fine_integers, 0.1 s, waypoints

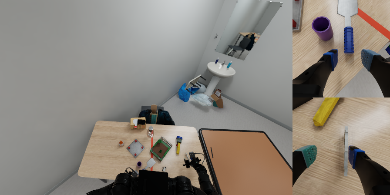R 257 -343 78, 61 18 -78, 28 -96 0, 53. L 116 104 58, 52 -51 -69, -71 -70 -2, 41. Camera -75 47 1195, 70 1 -72, 4 -100 2
25741,-34313,7828,-28431,-4004,-10093,5338,11648,10371,5767,24381,-10276,10595,4066

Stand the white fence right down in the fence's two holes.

25126,-35478,7662,-28665,-3912,-9793,5426,11730,10349,5747,24318,-10360,10602,4162
